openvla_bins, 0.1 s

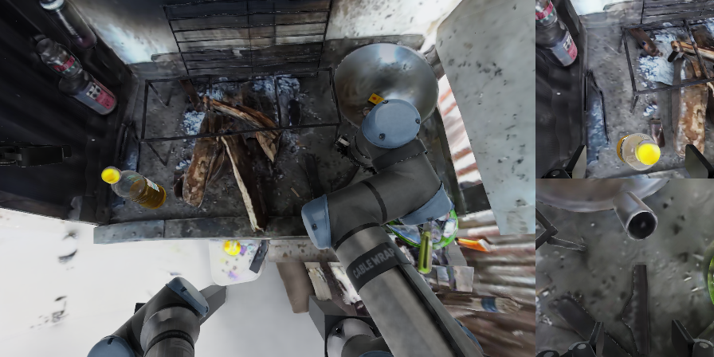R 240 -46 677, 17 13 98, 79 57 -21, 64. L -405 -54 452, 7 -19 98, 99 8 -5, 88. Camera 813, -3 -30 -95

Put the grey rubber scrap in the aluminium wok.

129 133 142 129 129 128 185 128 128 128 128 128 128 255
